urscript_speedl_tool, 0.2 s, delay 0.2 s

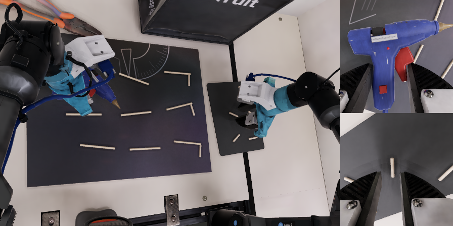R 554 685 184, 0 100 -3, 29 3 96, 24. L 94 659 191, 38 92 2, 50 -19 -84, 45. Camera 720, 42 88 21, 90 -43 0

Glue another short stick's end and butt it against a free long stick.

speedl(in_tool([-0.002, 0.000, 0.012, 0.00, 0.00, 0.00]), a=5) # right
rq_move(189) # right
speedl(in_tool([0.000, 0.000, 0.000, 0.00, 0.00, 0.00]), a=5) # left
rq_move(255) # left
